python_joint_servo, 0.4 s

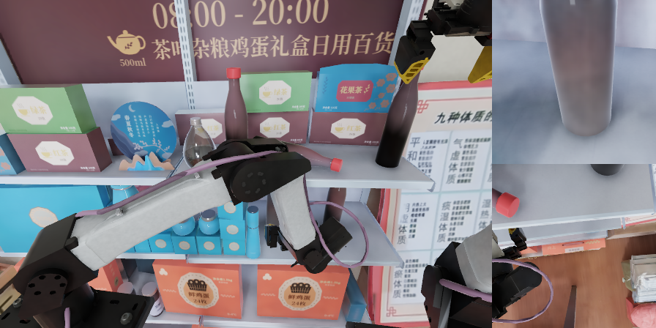R joints -14 77 96 -82 -6 -12, 278 -299 259, 46 -1 -89, -1 -100 0, 94. L joints -59 165 92 16 -70 -52, 379 -77 -182, 90 33 -29, 32 -94 -6, 94. Camera -152 -37 311, 87 13 -47, 13 -99 -3
right.servo_j([-0.241, 1.352, 1.684, -1.435, -0.108, -0.209])
right.gripper.move(0.094)
left.servo_j([-1.026, 2.884, 1.608, 0.284, -1.220, -0.905])
left.gripper.move(0.094)

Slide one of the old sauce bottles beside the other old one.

left.servo_j([-1.026, 2.903, 1.626, 0.254, -1.255, -0.914])
